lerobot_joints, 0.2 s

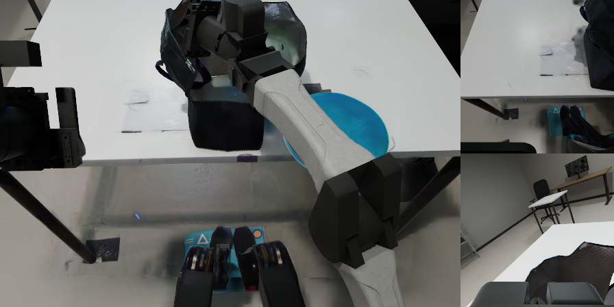R joints 23 142 141 -2 -19 22, 621 85 216, 75 66 -6, 60 -70 -39, 0. L joints -1 77 87 -52 0 0, 345 244 217, 74 -1 -67, -2 -100 -1, 74. Camera 47 5 611, 58 -4 -81, -5 -100 1
{"right_j1.pos": 22.7, "right_j2.pos": 142.2, "right_j3.pos": 140.6, "right_j4.pos": -1.8, "right_j5.pos": -18.9, "right_j6.pos": 21.7, "right_grip.pos": 0, "left_j1.pos": -1.1, "left_j2.pos": 77.4, "left_j3.pos": 87.0, "left_j4.pos": -51.8, "left_j5.pos": -0.3, "left_j6.pos": 0.4, "left_grip.pos": 100}

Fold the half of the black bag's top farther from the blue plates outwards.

{"right_j1.pos": 22.7, "right_j2.pos": 138.2, "right_j3.pos": 137.0, "right_j4.pos": -3.0, "right_j5.pos": -17.6, "right_j6.pos": 21.3, "right_grip.pos": 0, "left_j1.pos": -1.1, "left_j2.pos": 77.4, "left_j3.pos": 87.0, "left_j4.pos": -51.8, "left_j5.pos": -0.3, "left_j6.pos": 0.4, "left_grip.pos": 100}
